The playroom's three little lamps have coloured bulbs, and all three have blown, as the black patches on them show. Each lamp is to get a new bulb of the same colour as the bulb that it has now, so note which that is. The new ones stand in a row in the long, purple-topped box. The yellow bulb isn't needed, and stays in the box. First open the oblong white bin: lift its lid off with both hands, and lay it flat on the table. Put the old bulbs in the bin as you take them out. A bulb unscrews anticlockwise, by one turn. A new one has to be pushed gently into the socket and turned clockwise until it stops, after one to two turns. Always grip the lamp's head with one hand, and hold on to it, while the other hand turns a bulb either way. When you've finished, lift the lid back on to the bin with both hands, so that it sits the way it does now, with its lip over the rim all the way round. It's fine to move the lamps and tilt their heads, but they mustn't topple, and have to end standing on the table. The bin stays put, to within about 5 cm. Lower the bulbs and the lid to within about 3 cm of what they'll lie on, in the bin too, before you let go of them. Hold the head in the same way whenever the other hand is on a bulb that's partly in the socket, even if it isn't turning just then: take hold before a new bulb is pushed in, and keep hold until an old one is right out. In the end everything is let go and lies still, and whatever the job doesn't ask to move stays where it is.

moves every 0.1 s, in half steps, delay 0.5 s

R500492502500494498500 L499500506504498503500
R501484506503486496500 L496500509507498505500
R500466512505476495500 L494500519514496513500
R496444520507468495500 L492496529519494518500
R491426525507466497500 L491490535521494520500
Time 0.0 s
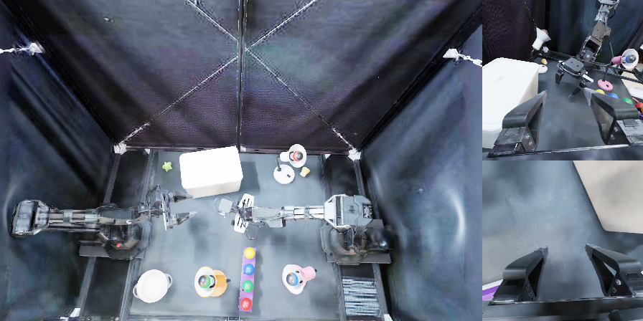C564 R498790328465590527529483594062 L461748325596513525527480406063

R491420525507464497500 L491486537520494522500
R493420525507462497500 L490486539520496524500
R493420527508462500500 L491486537520496524500
R491418527508462502500 L491484537519496526500
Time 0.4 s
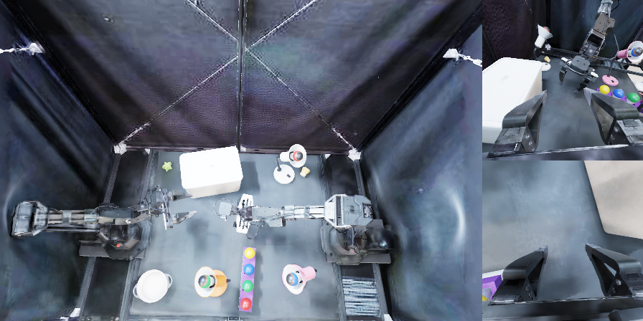C564 R500789328467591525515479597062 L459750327595517527529489405063

R493420527508462502500 L489486537521498529500
R494420529508464502500 L489486537521498530500
R494422531508462502500 L488488538520500532500
R495424538508462502500 L490488541518504532500
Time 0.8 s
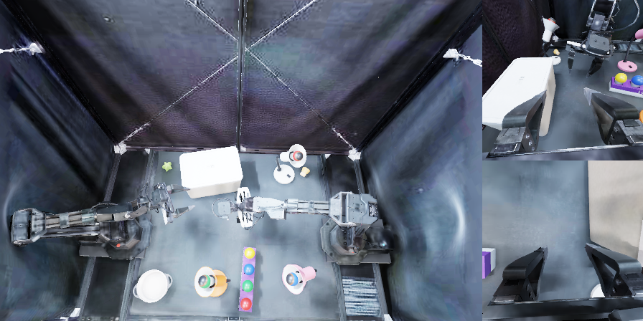C564 R499780331467592520487475596062 L457750334591528532531506405063

R494428540508462502500 L490490541514504531500
R495432546508462502500 L490490539508504530500
R496440550508462502500 L491488537508506532500
R497454556506462501500 L489488537506508532500
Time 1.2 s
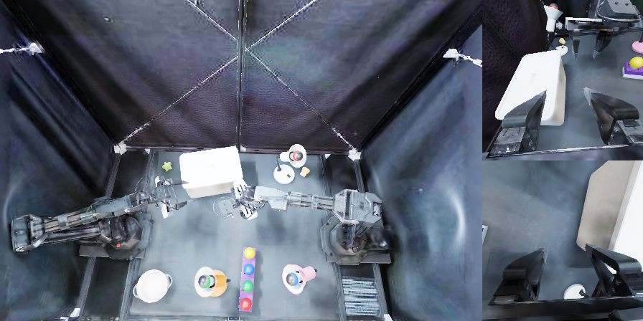C564 R499770334465593515460471587062 L455749339584540535529522407063

R497466558506462501500 L489490537504510531500
R496476560508462502500 L488490538501512529500
R496480562507462503500 L490488539499512528500
R498484563507460503500 L491488537497514528500
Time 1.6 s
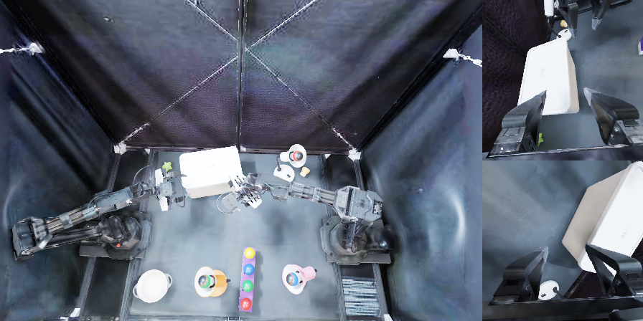C564 R499761341464593510437468571062 L452749346576554537519537409063

R500484565507462503500 L491486535497516528500
R498482565507462503500 L489486535495518526500
R498480563507460503500 L489486535493520523500
R498478561507462505500 L489486535492520521500
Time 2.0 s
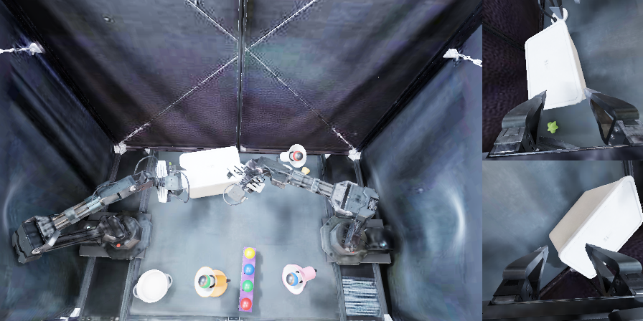C564 R499757350463593505420465549062 L450750352565568534503542409063

R499476557507466505500 L492484531492520519500
R500478543505476505500 L496484522494514511500
R500478533503480505500 L497486518495512507500
R499478528503482505500 L499484514495510505500
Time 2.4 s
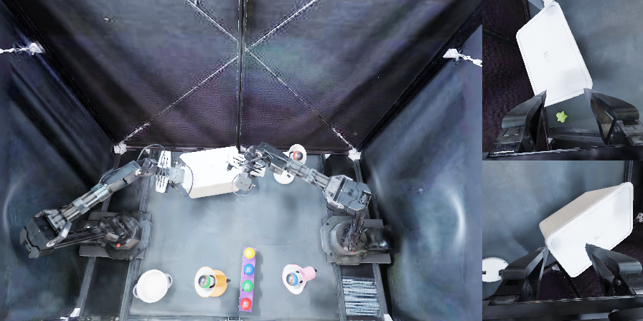C564 R499756360462593500410463523062 L447750358554580526485540409063

R499478526503484505500 L499484514495510503500
R501478527503488505500 L500486510495508503500
R500480522503490507500 L500486510498506502500
R502480521501490504500 L500484508498506502500
